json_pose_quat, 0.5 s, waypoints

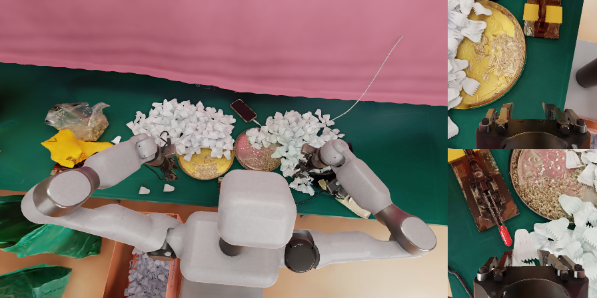R 385 -288 89, 8 26 -96, 96 -28 1, 37. L 311 247 138, 7 -28 -96, -97 -24 0, 46. Camera -116 31 1236, 46 2 -89, 8 -100 2
{"right": {"position": [0.385, -0.288, 0.089], "rotation": [0.079, -0.792, -0.595, -0.111], "gripper": 0.037}, "left": {"position": [0.311, 0.247, 0.138], "rotation": [0.090, 0.779, -0.610, 0.116], "gripper": 0.046}}

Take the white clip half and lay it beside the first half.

{"right": {"position": [0.424, -0.134, 0.119], "rotation": [0.123, -0.718, -0.665, -0.166], "gripper": 0.030}, "left": {"position": [0.312, 0.247, 0.138], "rotation": [0.091, 0.778, -0.610, 0.116]}}
